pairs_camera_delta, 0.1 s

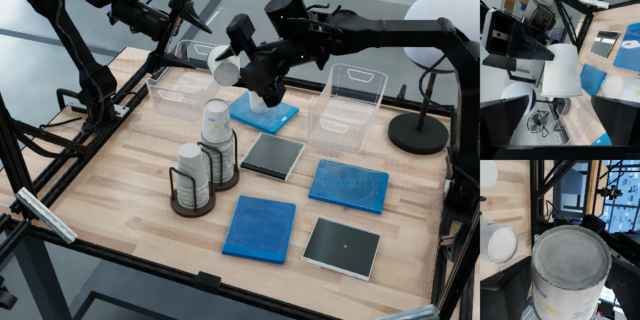R -25 -182 1105, -82 15 55, -46 -74 -49, 56. L -86 -234 1142, 88 48 -2, -42 80 43, 79. Camera 917, 0 -75 -66

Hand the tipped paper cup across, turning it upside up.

R: position x=+0 y=+0 z=+0 grip=-2 | L: position x=+20 y=+14 z=-2 rotation rx=+0.0 ry=-0.1 rz=-0.1 grip=-5
